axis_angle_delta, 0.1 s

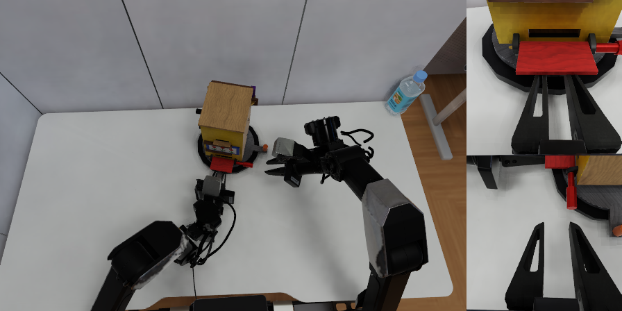R 391 -121 112, 20 74 -64, 97 -25 1, 23. L 411 14 40, 95 -24 -17, -24 -97 1, 18. Camera 72 -12 879, 42 -1 -91, -5 -100 -1

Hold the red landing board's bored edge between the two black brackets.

right position: 0.0 0.0 0.0; rotation: -0.42 -0.90 -0.09 0.1; gripper: 2.4
left position: -0.2 0.0 -0.2; rotation: 0.99 0.11 -0.12 0.4; gripper: 1.9
